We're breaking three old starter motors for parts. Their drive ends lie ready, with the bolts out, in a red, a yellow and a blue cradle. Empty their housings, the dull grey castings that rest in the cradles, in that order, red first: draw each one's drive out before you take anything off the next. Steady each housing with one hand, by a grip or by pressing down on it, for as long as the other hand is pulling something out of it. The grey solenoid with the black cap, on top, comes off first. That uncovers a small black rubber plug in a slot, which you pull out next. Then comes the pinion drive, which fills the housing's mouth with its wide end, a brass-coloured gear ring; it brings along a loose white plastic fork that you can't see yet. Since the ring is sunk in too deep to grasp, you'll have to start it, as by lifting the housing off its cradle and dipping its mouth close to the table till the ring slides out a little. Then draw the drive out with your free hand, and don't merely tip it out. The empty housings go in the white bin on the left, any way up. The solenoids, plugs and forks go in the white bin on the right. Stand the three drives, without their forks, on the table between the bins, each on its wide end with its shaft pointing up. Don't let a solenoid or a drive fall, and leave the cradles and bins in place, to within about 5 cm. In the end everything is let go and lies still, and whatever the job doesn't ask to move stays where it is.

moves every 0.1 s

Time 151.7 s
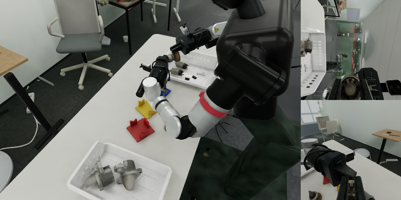C546 R530636469409522464464500593008e651610503 L524648468528494596491400497028e537640352

R500500500500500500493
R500494500
R500489500
R501485499
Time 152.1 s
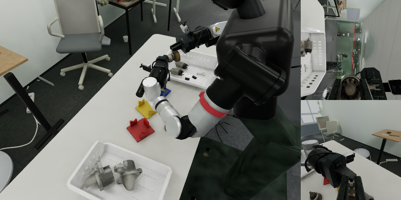C546 R530633469409523464464500593008e651609503 L525648468528494596491400497028e537640352

R501485500
R500484500
R500484500
R500488500
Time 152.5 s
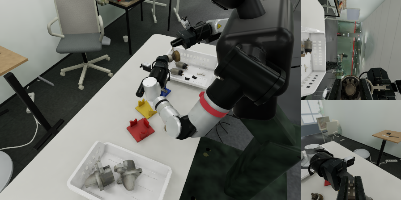C546 R531627469409523464463500593008e651609503 L525648468528494596491400497028e537640352

R500495500
hold
hold
hold
R496500512500504500493e500504498
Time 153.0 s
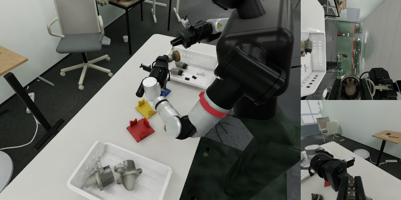C546 R530626470409522465464500593008e652610502 L525648468528494596491400497028e537640352

R488502537500511502493e499510495
R487503544500513503493e498511494
R493501524500507502493e499506497
R498499506
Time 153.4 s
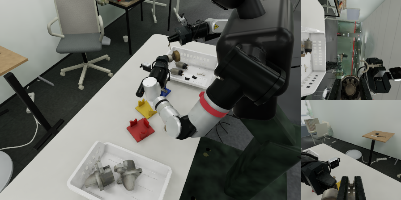C546 R527627482405521476476500597008e651612501 L525648468528494596491400497028e537640352

hold
hold
hold
R500507505500501498493e500502499
R503529518500504492493e500505497
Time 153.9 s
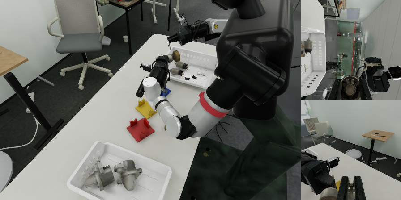C546 R527630484405523478477500597008e651613500 L525648468528494596491400497028e537640352

R509559534500509483493e501507494
R521585547500513475493e501509492
R536602553499515469493e501511490
R555613554497517465493e501512489
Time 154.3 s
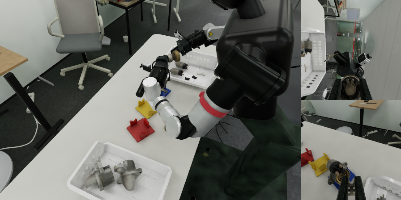C546 R538666504418558495497504600008e652616497 L525648468528494596491400497028e537640352

R573614549496518463493e501512488
R586606539496518463493e501512488
R591590527496517465493e501511489
R587572515496515470493e500509490
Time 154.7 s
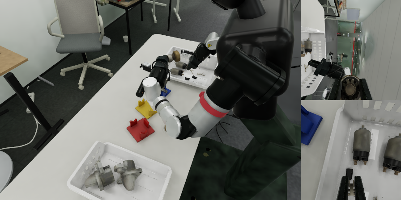C546 R572707520458590508524503597008e652620493 L525648468528494596491400497028e537640352

R571550507496512477493e500507492
R545529502497507485493e500505495
R517511500499503494493e499502498
R502503498
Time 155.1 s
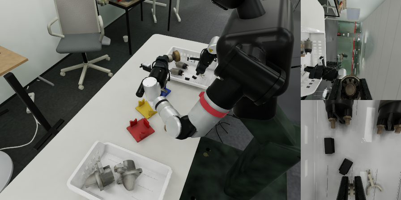C546 R588717522476597509533500595008e652622491 L525648468528494596491400497028e537640352

R499501498
hold
hold
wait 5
L497507496499499503490e500500496
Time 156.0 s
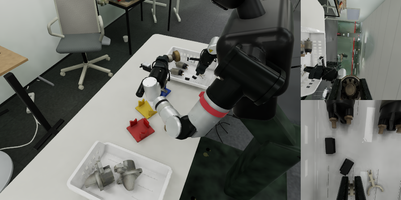C546 R588717521476597508533500595008e652622491 L524648468528494596491400497028e537640351

L490526484495495513490e502500482
L480550466489489525490e505500463
L474566446484487535490e509497447
L473571428481489542490e512491437
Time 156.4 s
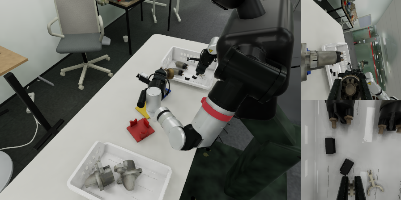C546 R588717521476597508533500595008e652622491 L516668452510519598532406515028e540639337

L477566415480492547490e515483432
L485553409479497550490e517476432
L495537412479503548490e517469437
L503520422482507543490e514466446
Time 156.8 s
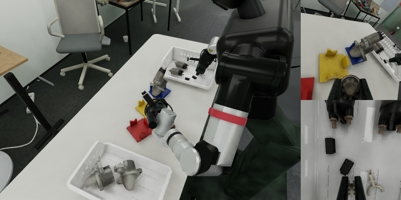C546 R588717521476597508533500595008e652622491 L511687418484545588582457537028e547630312

L509507438486509536490e511466457
L511501455490509527490e508472469
L509498474494506515490e505482482
L504499489498502505490e502492492
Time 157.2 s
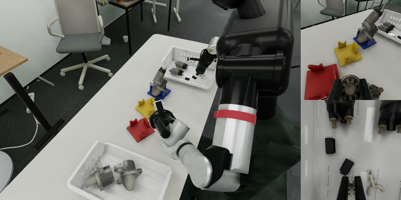C546 R588717521476597508533500595008e652622491 L514688403478550584595490531028e550621300

L500499497
L498500498
hold
hold
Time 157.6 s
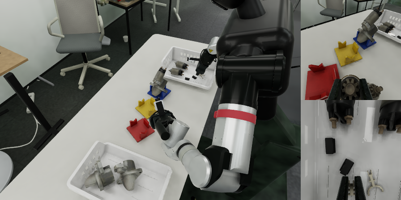C546 R588717521476597508533500595008e652622491 L514688402477549584595490531028e550620300

hold
L502505495499500501490e503500499
L509519482496498501490e499494496
L518533464492497500490e494487492
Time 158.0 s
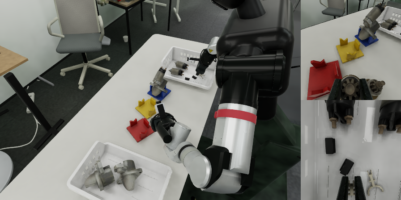C546 R588717521476597508533500595008e652622491 L516692397474552582594493534028e549618299

L525540448490498501490e488480490
L525535440490499501490e489479490
L522525444492501502490e491481491
L514514461494501501490e493486495
